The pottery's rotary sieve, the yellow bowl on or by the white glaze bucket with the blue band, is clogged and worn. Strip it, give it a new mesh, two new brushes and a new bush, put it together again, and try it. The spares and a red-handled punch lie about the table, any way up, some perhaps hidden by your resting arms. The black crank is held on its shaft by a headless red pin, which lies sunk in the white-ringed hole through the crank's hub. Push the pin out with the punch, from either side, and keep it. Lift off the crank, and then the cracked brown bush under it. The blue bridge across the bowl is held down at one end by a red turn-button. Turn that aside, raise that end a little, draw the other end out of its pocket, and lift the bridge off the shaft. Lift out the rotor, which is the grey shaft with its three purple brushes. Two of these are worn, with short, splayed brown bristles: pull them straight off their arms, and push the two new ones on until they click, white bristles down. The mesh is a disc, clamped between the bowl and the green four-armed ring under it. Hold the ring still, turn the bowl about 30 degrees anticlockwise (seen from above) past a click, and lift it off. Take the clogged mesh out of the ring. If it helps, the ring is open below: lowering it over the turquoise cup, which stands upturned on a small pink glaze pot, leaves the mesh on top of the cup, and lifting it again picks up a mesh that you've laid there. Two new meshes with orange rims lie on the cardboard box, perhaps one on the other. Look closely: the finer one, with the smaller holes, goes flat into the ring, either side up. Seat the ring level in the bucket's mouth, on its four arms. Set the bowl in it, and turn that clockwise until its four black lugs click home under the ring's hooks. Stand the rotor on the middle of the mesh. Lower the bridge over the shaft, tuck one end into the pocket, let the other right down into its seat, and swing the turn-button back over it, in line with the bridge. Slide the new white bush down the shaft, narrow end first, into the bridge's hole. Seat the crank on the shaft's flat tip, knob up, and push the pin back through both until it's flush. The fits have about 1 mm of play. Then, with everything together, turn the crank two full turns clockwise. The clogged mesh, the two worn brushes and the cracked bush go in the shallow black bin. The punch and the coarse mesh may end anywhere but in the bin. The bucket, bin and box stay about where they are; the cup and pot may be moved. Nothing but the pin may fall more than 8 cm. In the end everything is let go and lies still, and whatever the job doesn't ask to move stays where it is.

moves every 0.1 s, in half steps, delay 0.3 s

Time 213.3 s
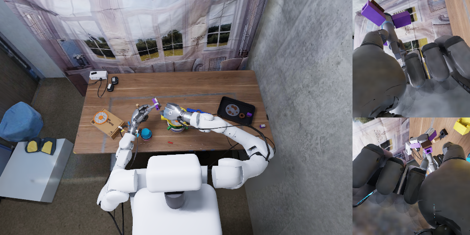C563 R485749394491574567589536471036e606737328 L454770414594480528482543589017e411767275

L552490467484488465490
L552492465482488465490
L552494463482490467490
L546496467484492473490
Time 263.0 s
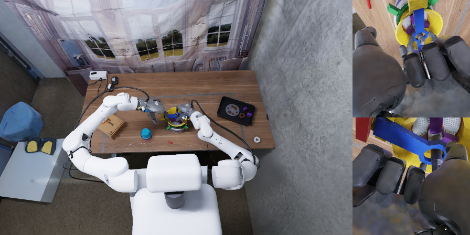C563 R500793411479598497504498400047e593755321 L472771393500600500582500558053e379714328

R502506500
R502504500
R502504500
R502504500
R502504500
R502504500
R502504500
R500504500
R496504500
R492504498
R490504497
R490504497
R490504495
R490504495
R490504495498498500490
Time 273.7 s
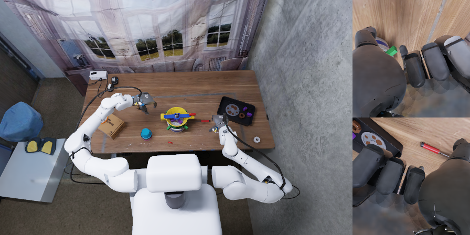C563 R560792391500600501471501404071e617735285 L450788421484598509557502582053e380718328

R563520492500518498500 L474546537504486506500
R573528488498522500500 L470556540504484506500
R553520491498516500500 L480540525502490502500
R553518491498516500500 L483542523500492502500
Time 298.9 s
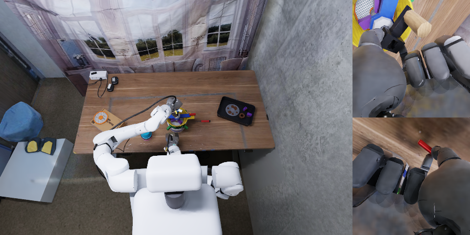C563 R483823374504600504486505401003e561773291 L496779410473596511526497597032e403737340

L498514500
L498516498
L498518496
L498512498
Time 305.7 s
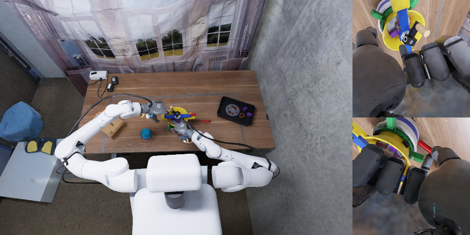C563 R501788373498600506544506410003e610743308 L472768394492596526579490560050e374711318

R489482553504486500500 L510522436500516496500
R477494553504490500500 L530524440500516494500
R469502546502490500500 L544522436500518492500
R463504550500486500500 L526518459498510496500
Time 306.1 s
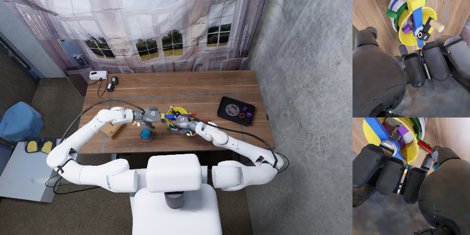C563 R500782380496600508559509420002e613735314 L468770383500596528585485551050e371708309

R461504554500486500500 L509510481
R471502542500490500500 L500504496
R476504535500492500500 L500504496
R478506531500492500500 L500504496e502516496
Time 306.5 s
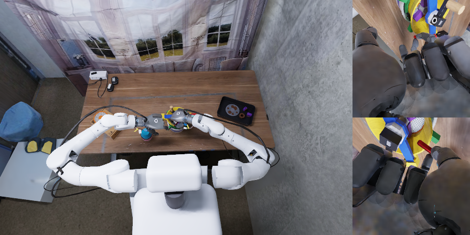C563 R493782390495599509566510425002e607741322 L473773374506596529588481543050e371709307

R480506529 L500504496e502518496
R485504523500496500500
R487504517500494500500
R493508512
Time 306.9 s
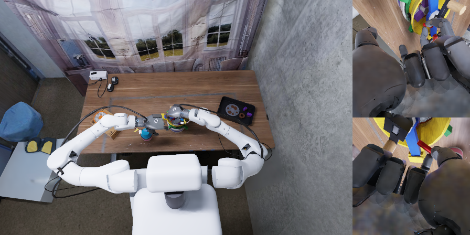C563 R488783396494599509570510429002e601743330 L474773374506596529588482543050e371710307

R500512508
R502516506
R504516506
R504514504 Le504520496
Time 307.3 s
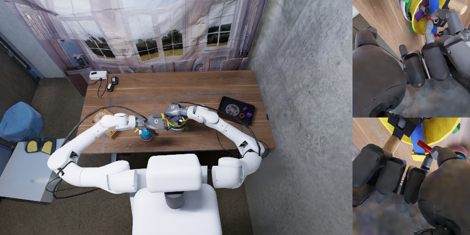C563 R486784400494599509572511431002e598743333 L474773374506596528588482544050e371711306

R502508502 Le502518496
R500506500
hold
hold
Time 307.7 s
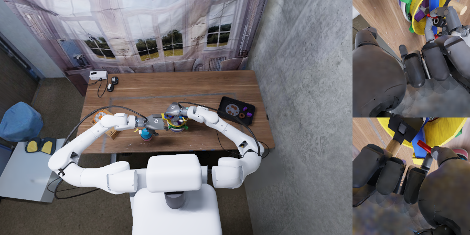C563 R487786401494599509572511431002e598743333 L473773374506596528588482543050e371712306

hold
hold
hold
hold
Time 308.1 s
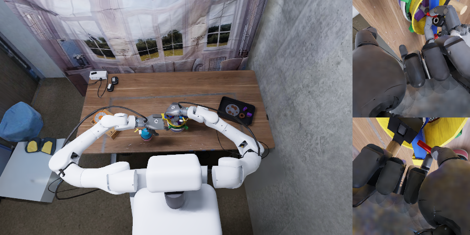C563 R487786401494599509572510431002e598744333 L474773374506596528588482544050e371713306

hold
R506498494498500502500
R511498491496500504500
R510498493
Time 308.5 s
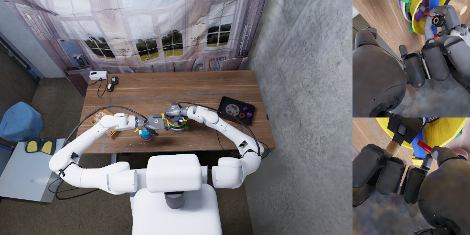C563 R487786401494599509572510431002e598744333 L474773374506596528588482544050e371713306

R508496496498500504500
R508494496
R512498505
R512500507
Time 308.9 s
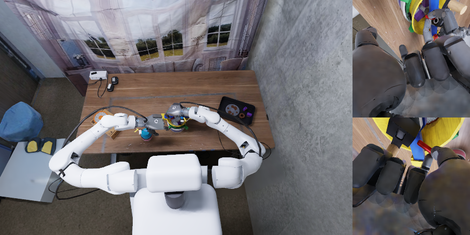C563 R488786400492599507572510431002e599743332 L474773374506596528588482544050e371713306

R508500504
R504498504
hold
hold
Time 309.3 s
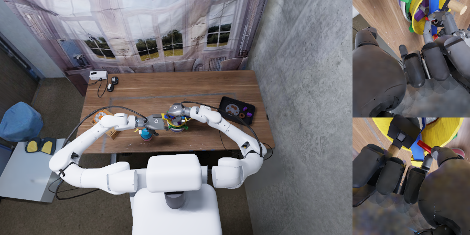C563 R489786400491599506572511431002e600742331 L474773374506596528588482544050e371713306

R502498504
R502498506500498502500
R502498506
R502498504
R502498504
R502498504
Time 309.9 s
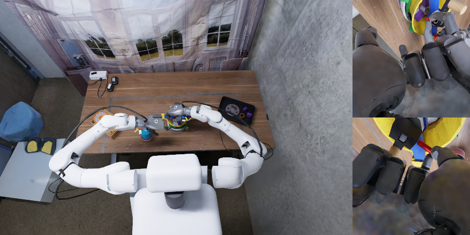C563 R490786400490599506572511432002e600742331 L474773374506596528588482544050e371713306

R504500506
R504500504
R506500504
R506498506
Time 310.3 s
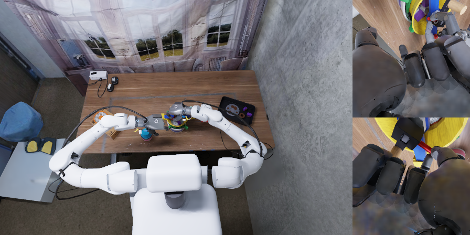C563 R490786401490599506572511432002e600742331 L474773374506596528588482544050e371713306

R504498504
hold
hold
hold
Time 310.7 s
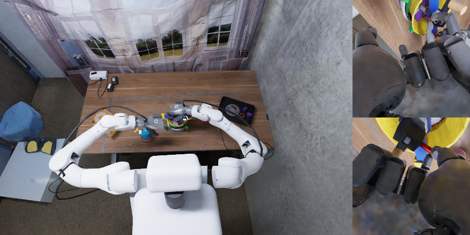C563 R491786402490599506572511432002e601741332 L474773374506596528588482544050e371713306

R502500504
R504500506
R506500508
R506500506
R508500508
R508500508
